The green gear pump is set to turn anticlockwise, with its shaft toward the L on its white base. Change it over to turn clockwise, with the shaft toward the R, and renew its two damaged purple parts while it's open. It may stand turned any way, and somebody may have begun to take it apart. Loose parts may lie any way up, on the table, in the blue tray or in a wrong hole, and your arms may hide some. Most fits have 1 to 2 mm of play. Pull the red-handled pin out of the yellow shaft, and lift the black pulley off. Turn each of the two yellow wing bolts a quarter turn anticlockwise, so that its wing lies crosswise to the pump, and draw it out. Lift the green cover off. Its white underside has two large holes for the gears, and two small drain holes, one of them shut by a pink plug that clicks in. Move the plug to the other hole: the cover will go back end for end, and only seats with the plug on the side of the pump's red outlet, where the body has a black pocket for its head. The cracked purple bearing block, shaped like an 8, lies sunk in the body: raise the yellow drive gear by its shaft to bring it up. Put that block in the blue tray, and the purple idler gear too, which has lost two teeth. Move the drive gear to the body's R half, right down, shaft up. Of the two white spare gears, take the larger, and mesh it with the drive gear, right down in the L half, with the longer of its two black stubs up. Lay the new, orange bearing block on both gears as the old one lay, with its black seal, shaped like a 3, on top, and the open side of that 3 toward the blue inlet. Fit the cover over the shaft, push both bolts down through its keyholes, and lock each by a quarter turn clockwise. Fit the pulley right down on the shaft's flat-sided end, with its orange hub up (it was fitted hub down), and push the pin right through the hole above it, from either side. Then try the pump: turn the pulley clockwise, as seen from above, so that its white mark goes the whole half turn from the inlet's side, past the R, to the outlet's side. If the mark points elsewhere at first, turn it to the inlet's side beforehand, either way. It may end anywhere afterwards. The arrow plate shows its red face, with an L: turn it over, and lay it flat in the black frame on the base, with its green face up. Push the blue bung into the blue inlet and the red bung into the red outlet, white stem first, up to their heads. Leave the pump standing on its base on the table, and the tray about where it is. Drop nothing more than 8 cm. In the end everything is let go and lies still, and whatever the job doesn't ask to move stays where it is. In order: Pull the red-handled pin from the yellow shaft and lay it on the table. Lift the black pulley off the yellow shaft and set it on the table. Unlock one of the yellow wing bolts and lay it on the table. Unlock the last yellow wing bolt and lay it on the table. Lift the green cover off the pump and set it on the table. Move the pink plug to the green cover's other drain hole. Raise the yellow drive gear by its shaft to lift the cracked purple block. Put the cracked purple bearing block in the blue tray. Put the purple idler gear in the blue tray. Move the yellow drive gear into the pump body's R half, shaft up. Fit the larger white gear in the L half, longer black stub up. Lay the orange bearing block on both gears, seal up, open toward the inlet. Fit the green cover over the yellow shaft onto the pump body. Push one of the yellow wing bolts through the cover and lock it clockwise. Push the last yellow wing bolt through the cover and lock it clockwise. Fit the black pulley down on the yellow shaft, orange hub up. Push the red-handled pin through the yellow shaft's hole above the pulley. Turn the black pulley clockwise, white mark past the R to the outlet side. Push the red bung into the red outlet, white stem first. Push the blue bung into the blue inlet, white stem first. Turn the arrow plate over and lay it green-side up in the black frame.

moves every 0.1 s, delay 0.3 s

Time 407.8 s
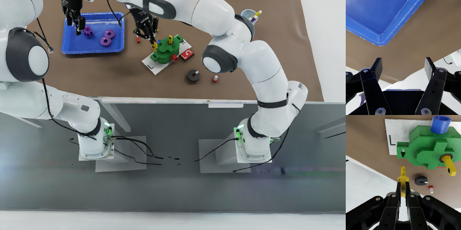C572 R482709407533586460573503568010e551654364 L391704419469591472567500425068e399611322

R495514498503502498490
R497510497503502498490
R497506497503501498490
R498502497503501498490e499500498
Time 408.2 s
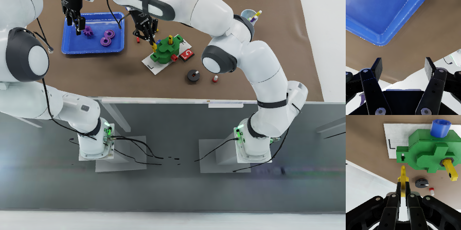C572 R481712408533586461574502567010e551655364 L391704419469591472567500425068e399611322

R498500497503501498490
R497499496
R496499496
R497499496
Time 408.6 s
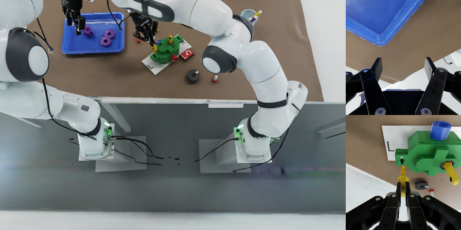C572 R482714408534586462574501568010e551655364 L391704419469591472567500425068e399611322

R497499497
R497499497
R497499497
R497499497
R497499496
R497499497
R498499498
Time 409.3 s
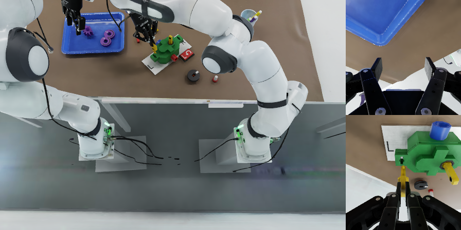C572 R481714408534586462574500568010e551655364 L391704419469591472567500425068e399611322

hold
hold
hold
hold
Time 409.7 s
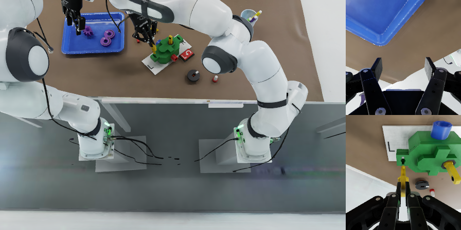C572 R481714407534586463574499567010e550655364 L391704419469591473567500425068e399611322

hold
hold
hold
hold
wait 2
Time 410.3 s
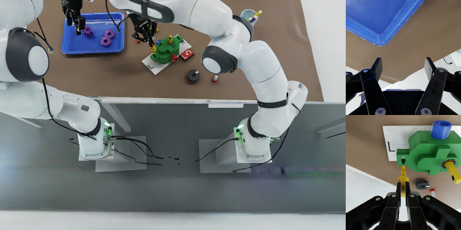C572 R481714407534586463575499566010e550655364 L391704419469591473567500425068e399611322

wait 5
R501503499
R502507499
R502506499
R503507498
R503507499
R503508499
R503506499
R503506499
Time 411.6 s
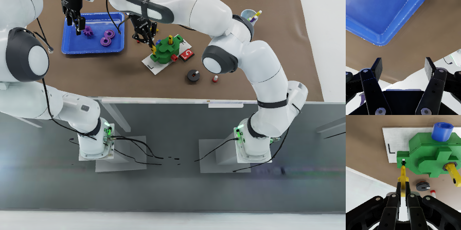C572 R480716407534586463575499566010e551654363 L391704419469591473567500425068e399611322

R503505499
R503503499
R503501499
R503500499
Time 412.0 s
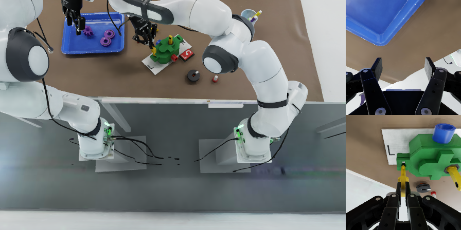C572 R480719407534586463575499566010e551653363 L391704419469591473567500425068e399611322

R502500500
R502500500
R502500500
R502500500
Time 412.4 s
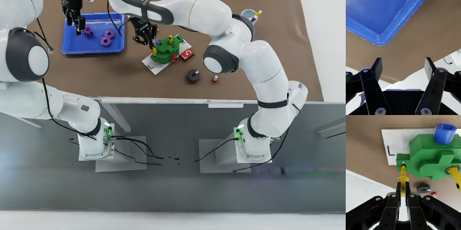C572 R481719407534586463575499566010e551653363 L391704419469591473567500425068e399611322

R502500500
R502500500
hold
hold
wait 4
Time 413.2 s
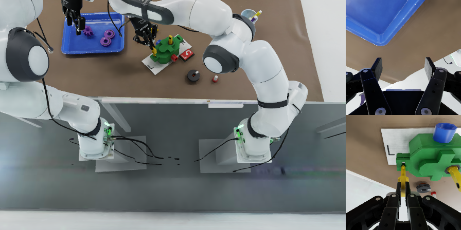C572 R481719407534586463575499566010e551653363 L391704419469591473567500425068e399611322

R500502501
R500503500
R500504500
R500505500
R500505500
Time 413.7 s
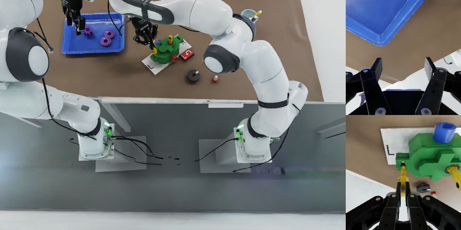C572 R481719407534586463575499566010e551652363 L391704419469591473567500425068e399611322

R500505500
R500505500
R500504500
R500504500
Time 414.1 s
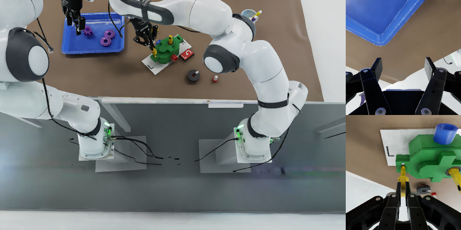C572 R481721407534586463575499566010e551652363 L391704419469591473567500425068e399611322

R500504501
R500505501
R501503501
R500502501
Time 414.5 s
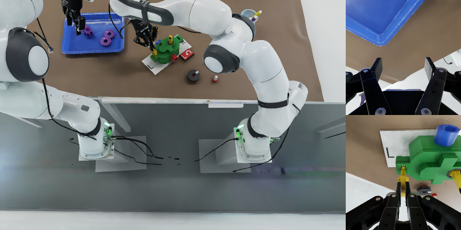C572 R481722407534586463575499566010e551652363 L391704419469591473567500425068e399611322

R500501501
hold
hold
R500503500
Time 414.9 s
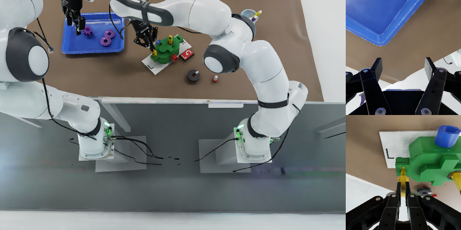C572 R481723407534586463575499566010e551652363 L391704419469591473567500425068e399611322

R500506500
R501509500
R501510500
R501510500
R501507500
R501506500
